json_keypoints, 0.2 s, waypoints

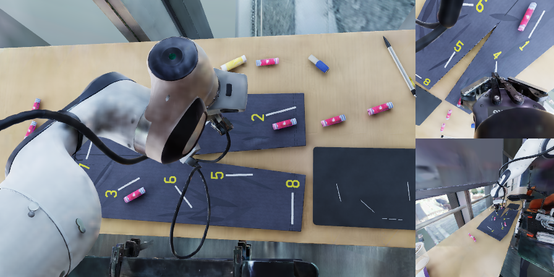R 646 -50 29, 0 0 -100, 72 69 0, 1. Camera 454 -191 850, 17 18 -97, 5 -98 -17
{"arm": {"points": [646.1, -50.2, 148.6, 638.1, -57.7, 28.6, 653.1, -43.2, 28.5]}}

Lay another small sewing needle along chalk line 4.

{"arm": {"points": [649.6, -43.8, 142.6, 638.0, -55.4, 22.7, 660.6, -33.1, 22.5]}}
